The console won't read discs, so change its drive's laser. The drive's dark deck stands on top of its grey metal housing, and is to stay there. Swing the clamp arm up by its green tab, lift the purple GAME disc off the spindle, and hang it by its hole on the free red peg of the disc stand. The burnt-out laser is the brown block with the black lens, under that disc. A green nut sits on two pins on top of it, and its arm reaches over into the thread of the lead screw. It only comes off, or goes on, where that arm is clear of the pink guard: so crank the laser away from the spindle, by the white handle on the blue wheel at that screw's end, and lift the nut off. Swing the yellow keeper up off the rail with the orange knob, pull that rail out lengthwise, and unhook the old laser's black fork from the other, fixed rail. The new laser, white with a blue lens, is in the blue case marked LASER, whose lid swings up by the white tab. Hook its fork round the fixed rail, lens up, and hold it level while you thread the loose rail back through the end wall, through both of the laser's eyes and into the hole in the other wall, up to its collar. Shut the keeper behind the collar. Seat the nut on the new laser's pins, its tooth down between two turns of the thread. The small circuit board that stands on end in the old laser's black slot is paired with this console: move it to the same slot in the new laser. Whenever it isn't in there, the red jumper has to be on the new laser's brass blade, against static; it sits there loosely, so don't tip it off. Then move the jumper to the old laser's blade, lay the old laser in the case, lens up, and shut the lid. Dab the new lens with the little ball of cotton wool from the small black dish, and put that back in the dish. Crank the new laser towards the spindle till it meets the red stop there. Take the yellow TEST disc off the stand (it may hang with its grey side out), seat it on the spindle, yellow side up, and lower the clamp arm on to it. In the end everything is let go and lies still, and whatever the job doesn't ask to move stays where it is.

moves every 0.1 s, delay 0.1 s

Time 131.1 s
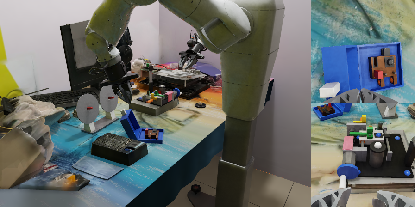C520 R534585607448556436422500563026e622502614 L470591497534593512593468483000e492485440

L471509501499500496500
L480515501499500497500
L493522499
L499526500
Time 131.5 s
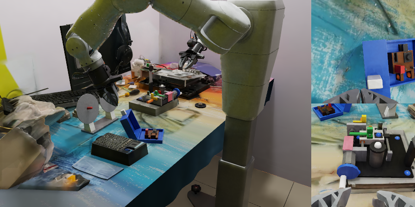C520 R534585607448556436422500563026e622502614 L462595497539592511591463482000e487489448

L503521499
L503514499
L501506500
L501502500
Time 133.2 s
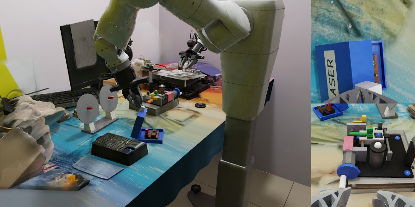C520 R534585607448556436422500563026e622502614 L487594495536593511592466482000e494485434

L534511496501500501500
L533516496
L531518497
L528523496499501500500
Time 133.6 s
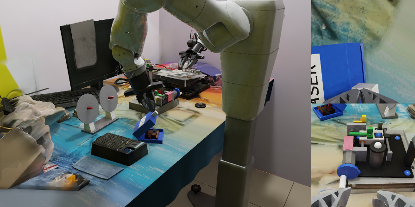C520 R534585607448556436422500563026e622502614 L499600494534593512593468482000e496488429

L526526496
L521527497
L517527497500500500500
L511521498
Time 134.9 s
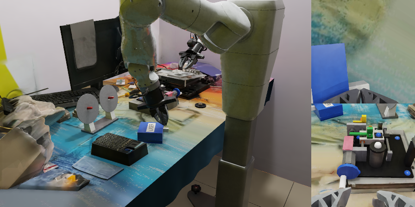C520 R534585607448556436422500563026e622502614 L509611494533594511593469482000e491495430

L509484522501497502500
L516491532501495503500
L528497544501493504500
L535500553501491505500e479498559
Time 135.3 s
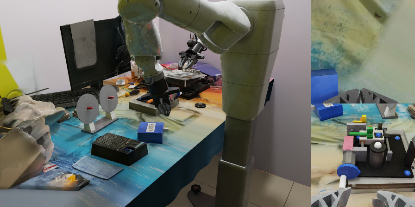C520 R534585607448556436422500563026e622502614 L513606504528595514596473490000e490494435

L541502558500491505500e481495577
L541503559500491505500
L542502561501491505532
L539502562501491506532
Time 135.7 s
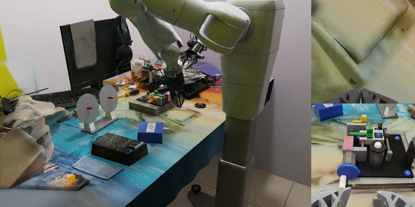C520 R534585607448556436422500563026e622502614 L527607528518597518598480507004e484494463

L539501563501491506523
L540501564501490505506
L538501562501490505500
L536501560502490505500
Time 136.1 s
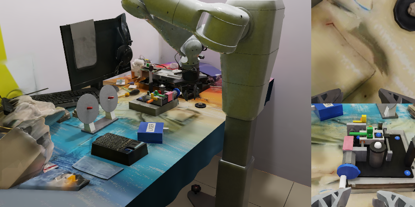C520 R534585607448556436422500563026e622502614 L542608552506598520597489522032e491497495

L531503551502492504500
L526505542501493503500
L517508529500495502500e513530521
L513510520501497501500e504534511
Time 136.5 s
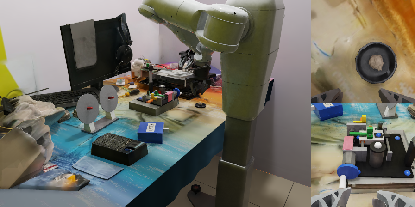C520 R534585607448556436422500563026e622502614 L552609571498598521594495533032e502503513

L510512510
L507511505
L502507503e498514500
L500503501e497511498
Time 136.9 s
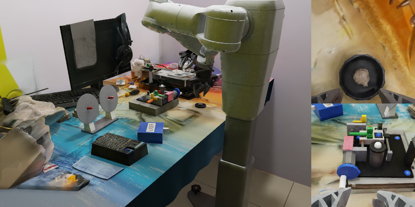C520 R534585607448556436422500563026e622502614 L555613575497598522594495534032e503512516

hold
hold
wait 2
L500505502
L500510503
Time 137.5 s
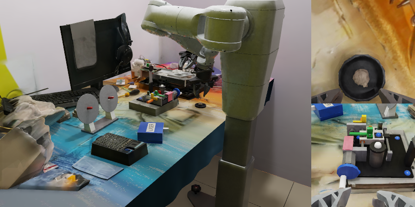C520 R534585607448556436422500563026e622502614 L555614575497598522594495535032e503516516

L500519503
L500525504e502526501
L500522502e500526499
L502515500
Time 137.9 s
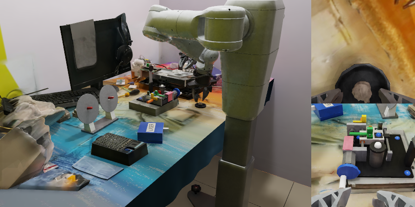C520 R534585607448556436422500563026e622502614 L555621577497597522594495534032e503520517

L501506501
L500503500
hold
hold
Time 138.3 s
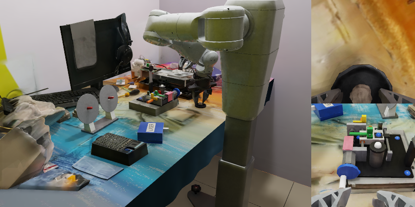C520 R534585607448556436422500563026e622502614 L555623577497598522594495535032e503524517

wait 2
L501500500500500500476
L501500500500500500476
L500500500500500500486
hold
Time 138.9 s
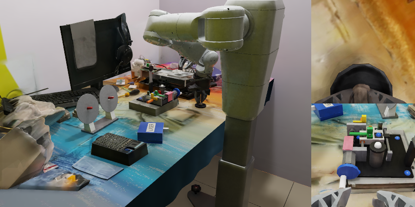C520 R534585607448556436422500563026e622502614 L555623577497598522594495535010e503524517

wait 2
L499494500
L498488499
L496473498
L495462497
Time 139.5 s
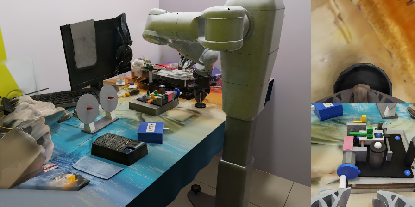C520 R534585607448556436422500563026e622502614 L554620577497598521594495535010e502522516

L488456496e483482483
L481457494e479484478
L468464490
L458470487
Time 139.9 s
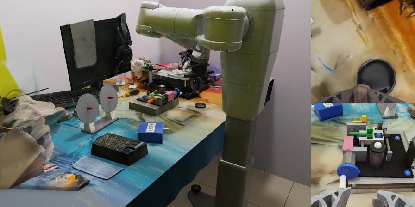C520 R534585607448556436422500563026e622502614 L548605574497598521594495535010e496515508

L447477483
L444480482
L440484487
L439487492e485495460
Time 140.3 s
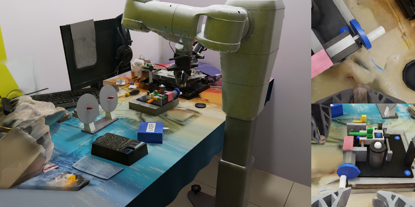C520 R534585607448556436422500563026e622502614 L524595567498598521594495534010e485509491

L441492502
L444495512
L454499515
L462502515
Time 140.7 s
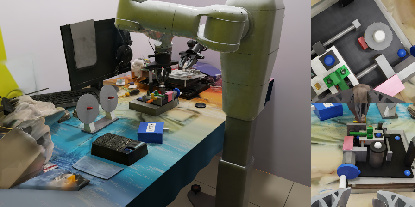C520 R534585607448556436422500563026e622502614 L502593569497598522594495534010e482509483

L477509509
L488514505e502500505
L498515500e502498505
L497512498
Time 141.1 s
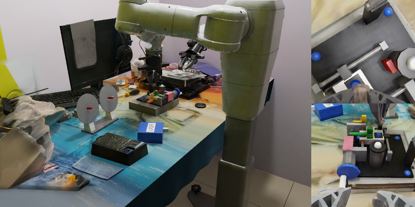C520 R534585607448556436422500563026e622502614 L496598571498598522594495535010e482510483

L498506500
L500503500
hold
hold
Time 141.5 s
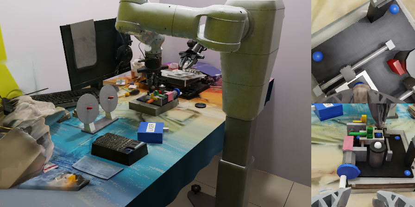C520 R534585607448556436422500563026e622502614 L496600571497598522594495535010e483510484

hold
L501503500
L501507500
L501511499
L500512499
L500510499e502499504
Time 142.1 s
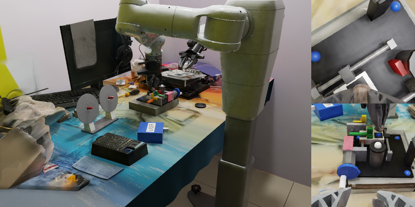C520 R534585607448556436422500563026e622502614 L496602571497598522594495535010e483512484

L500508500499500499500e502497505
L498504500
L498501500
hold
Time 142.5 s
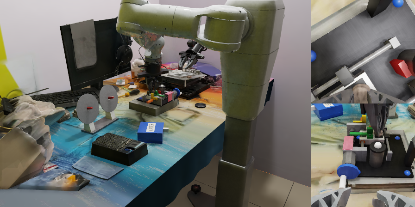C520 R534585607448556436422500563026e622502614 L496605571498598521594494535010e483512485

hold
L499495499
L499489499
L501478499
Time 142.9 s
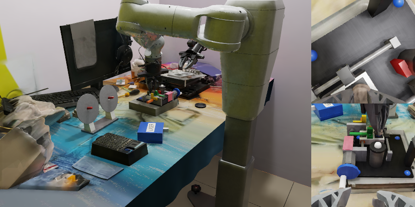C520 R534585607448556436422500563026e622502614 L496604571498598521594494535010e483510485

L502470500
L510473498
L517481495e503478497
L532490489e504480499
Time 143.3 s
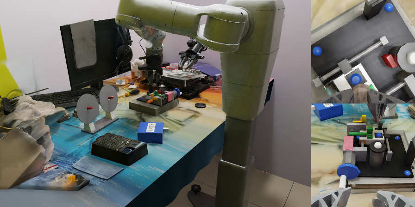C520 R534585607448556436422500563026e622502614 L500595569499598521593494535010e484505484

L540495485
L553502488
L559506495
L561511505
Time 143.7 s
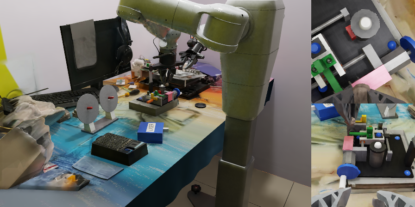C520 R534585607448556436422500563026e622502614 L518595566497598521593495536010e486501489

L560516511501501500500
L559519515
L559519516
L550522515
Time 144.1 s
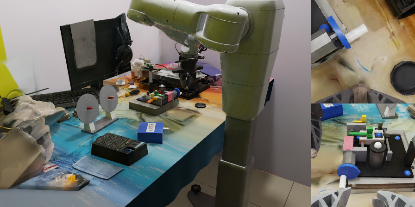C520 R534585607448556436422500563026e622502614 L539601571497597522593495535010e492505502

L543525513e521534530
L527530509e515537520
L520533506
L509533503
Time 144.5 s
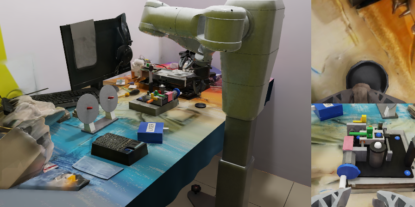C520 R534585607448556436422500563026e622502614 L553611576497597522594495535010e500516514

L505532501
L501523500
L500515499e501516499
L500506501e500511498
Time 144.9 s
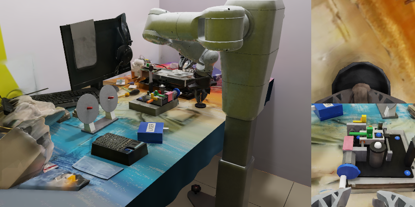C520 R534585607448556436422500563026e622502614 L555622577497597522594495535010e503523517

L502502500
hold
hold
hold
L500499500500500500521
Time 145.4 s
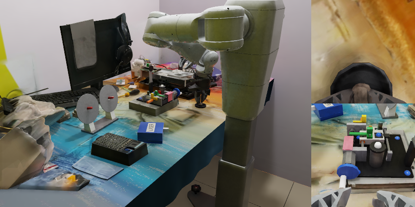C520 R534585607448556436422500563026e622502614 L555623577497598522594495535010e503525516

L500500500500500500521
L500500500500500500513
hold
hold
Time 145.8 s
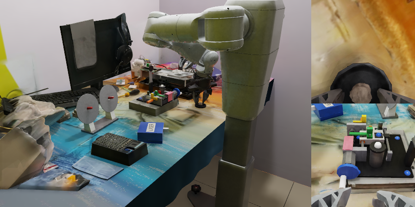C520 R534585607448556436422500563026e622502614 L555623577497598522593495535029e503525516

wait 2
L500494499
L499488499
L497474497
L495464496
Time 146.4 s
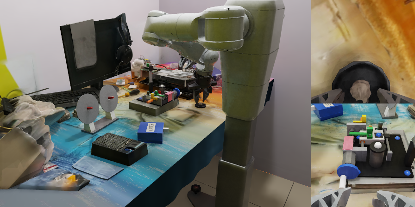C520 R534585607448556436422500563026e622502614 L555620576497598522593495535029e501523515

R499503497503500498500 L485459493503505500500
R499506494506500496500 L475459489505509500500
R497509486512499491500 L458461482508513499500e461474446
R495513481517498486500 L448462478511516499500e458475427
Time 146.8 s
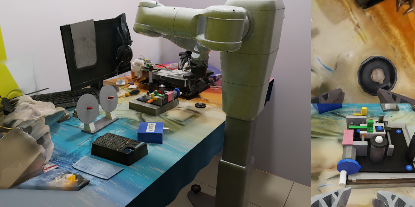C520 R534589605452566442423500564026e620498613 L545603572501596528597492523029e491513500

R493516472524497482500 L439468473512517499500
R494522469528497478500 L438472472512519499500
R496521466527496478500 L435481471511518499500
R495520469525496479500 L433486473511517499500
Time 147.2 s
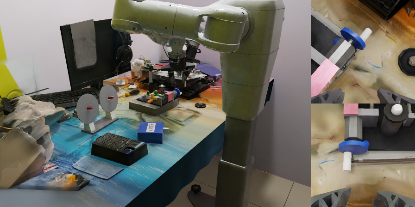C520 R532596597472591468423499563026e609487610 L523592563511590542599489497029e481508471

R497518473520496483500 L438494476510515498493e504501436
R498515477516496486500 L441499479509513498493e507497455
R499511485510497491500 L449500482507511500495
R499507489506498495500 L458501486505508500500
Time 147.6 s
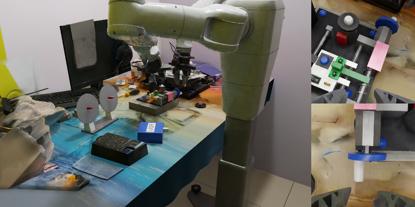C520 R530602588494600494420499561026e588480603 L501589554524583551595490472023e482509447

R500504496503500497500 L475500492504505499500
R500502497 L481500495502502500500
L492499498
L496499499
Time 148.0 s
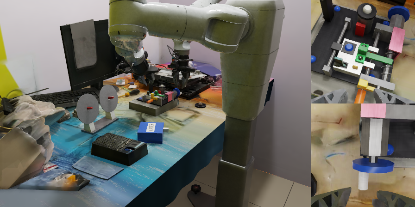C520 R530603586498600498420500560026e582481601 L492589551528580553593491465022e483509443

hold
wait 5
R500505500
R499511500
R500520499
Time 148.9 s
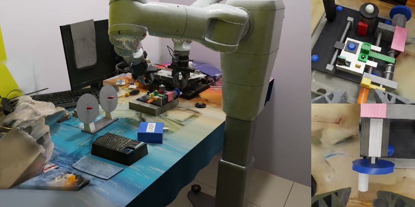C520 R530605586498600498420499560026e582482601 L491589551527580553593491465022e483509443

R500527498
R501523498
R501515498
R500507499
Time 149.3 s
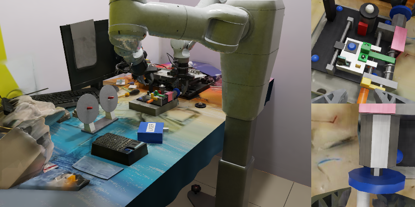C520 R530613586498600498420500560026e578487602 L491589551527580553593491465022e483509443

R500502499
hold
hold
R499500500499500500483
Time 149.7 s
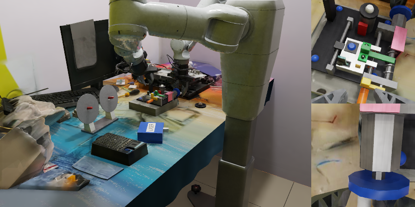C520 R530614586498600498420500560026e577488602 L491589551527580553593491465022e483509443

R499500500499500500483
R500500501500500500490
hold
hold
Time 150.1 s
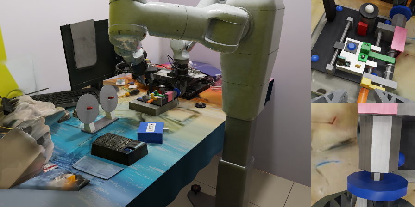C520 R530614586498600497420500560011e577487602 L491589551527580553593491465022e483509443

hold
R502498499
R504497497
R504494497
R504493498
R502492499
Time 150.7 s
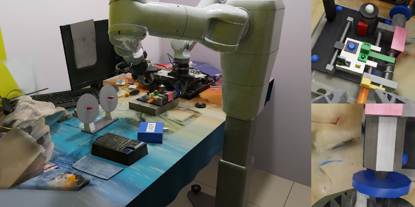C520 R531612585498600498420500560011e578486602 L491589551527580553593491465022e483509443

R500492500
R498492502
R497492503
R496493504
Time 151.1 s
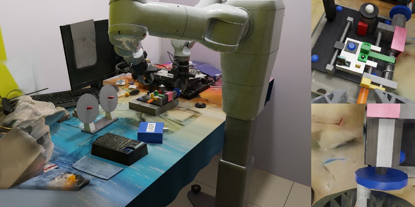C520 R531610585498600497420500560011e579485602 L491589551527580553593491465022e483509443

R495495505
R493496506
R492497507
R491498508
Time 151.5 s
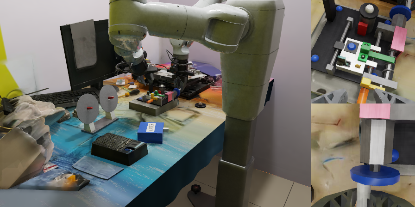C520 R530609586499600496420502560011e579484601 L491589551527580553593491465022e483509443

R490500509
R492503507
R494505505
R496506504
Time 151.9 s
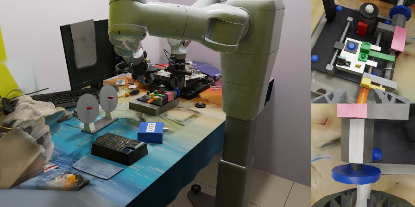C520 R526609588498600497420500560011e578485601 L491589551527580553593491465022e483509443

R497506503
R498507502
R499508501
R501508500
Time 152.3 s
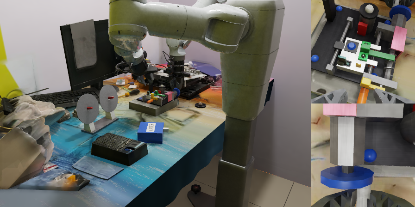C520 R525612589498600497420500560011e576487601 L491589551527580553593491465022e483509443

R502508499
R503507498
R505507497
R506505496
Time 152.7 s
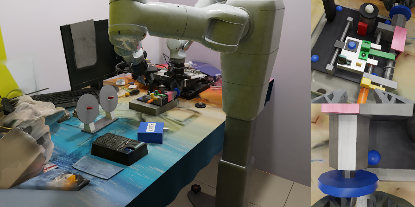C520 R526614588498600497420500560011e575488602 L491589551527580553593491465022e483509443

R506505496
R507503495
R508502495
R508500495
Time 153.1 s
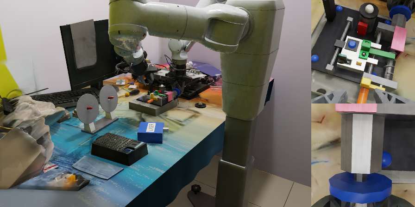C520 R528615587498600498420499560011e576489602 L491589551527580553593491465022e483509443

R508499494
R508497495
R507495495
R505494496
